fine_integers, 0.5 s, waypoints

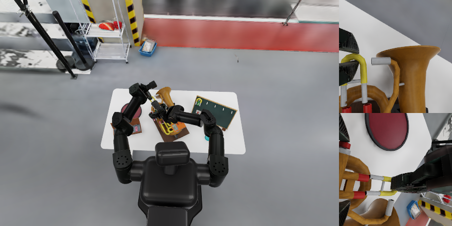R 575 158 119, 62 43 -66, 66 -74 14, 96. L 687 201 125, 34 -24 -91, -86 -47 -19, 14. Camera -147 -10 1415, 47 3 -88, 5 -100 -1
57489,15824,11853,-25046,-10409,-12039,9640,68738,20093,12479,25872,-15998,6566,1412

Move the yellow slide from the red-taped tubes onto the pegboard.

53320,13948,16747,-24563,-10576,-12168,9600,68403,20440,17752,25829,-16000,6593,155
